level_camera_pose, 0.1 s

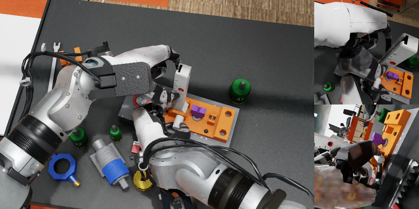R 39 716 274, 57 59 56, -81 52 28, 16, tips 11 87 182, 0 119 180, -11 82 116, -28 85 117, -46 87 119. L 41 633 312, 66 71 -22, -30 -2 -95, 21, tips 6 -83 183, -4 -122 179, -16 -84 118, -33 -83 117, -51 -87 118. Camera 765, 0 91 41, 100 0 0
R510679318557559556419552528016t500500500i500500500m500500500r500500500l500500500 L510658328566571478470498405021t500500500i500500500m500500500r500500500l500500500

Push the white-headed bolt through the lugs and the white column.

R510679318558559556419552528020 L510658328566571478470498405000t500501500
